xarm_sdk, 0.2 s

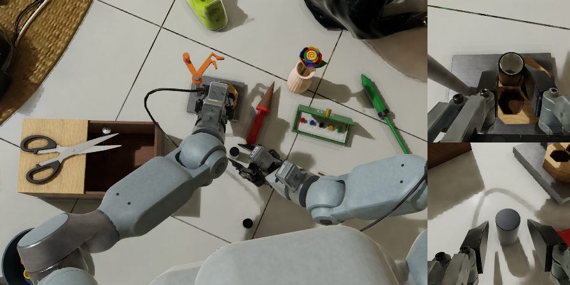R 314 -37 37, 54 54 -64, 71 -71 0, 42. L 475 -24 56, 65 -24 -72, -36 -93 -1, 24. Camera 115 53 1435, 16 -3 -99, -17 -99 0
right.set_servo_cartesian([314.0, -36.6, 36.9, -179.9, -50.2, 45.0])
right.set_gripper_position(353)
left.set_servo_cartesian([475.1, -24.5, 55.7, -179.3, -43.6, -21.3])
left.set_gripper_position(198)

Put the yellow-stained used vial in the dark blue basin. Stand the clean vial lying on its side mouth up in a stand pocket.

right.set_servo_cartesian([314.2, -36.6, 37.0, -180.0, -50.2, 45.2])
right.set_gripper_position(315)
left.set_gripper_position(0)
